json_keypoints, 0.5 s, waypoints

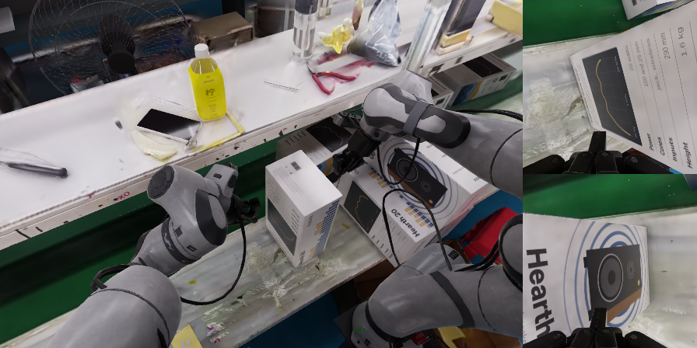R 365 -363 295, 4 49 -87, -6 -87 -49, 0. L 361 -81 293, 0 -54 -84, -24 -81 53, 1. Camera -44 119 1067, 54 -30 -79, -49 -87 0
{"right": {"points": [360.4, -421.3, 399.4, 365.6, -353.8, 299.8, 364.5, -371.3, 289.9]}, "left": {"points": [360.4, -16.0, 393.6, 358.5, -89.8, 298.5, 363.4, -73.0, 287.6]}}

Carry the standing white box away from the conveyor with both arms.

{"right": {"points": [368.7, -425.9, 397.1, 370.0, -353.6, 300.8, 368.8, -370.5, 290.2]}, "left": {"points": [362.9, -53.2, 391.7, 360.0, -129.8, 298.8, 364.5, -113.4, 287.4]}}
